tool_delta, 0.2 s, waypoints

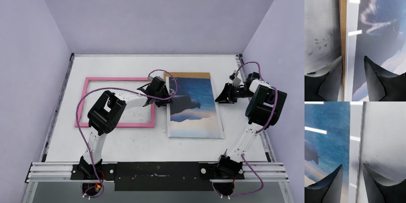R 387 910 546, -60 71 38, 78 62 6, 31. L 96 909 531, 52 73 44, 80 -60 6, 33. Camera 934, 0 86 51, 100 0 0

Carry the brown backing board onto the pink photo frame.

R490502501501499505496 L502503514496499499493
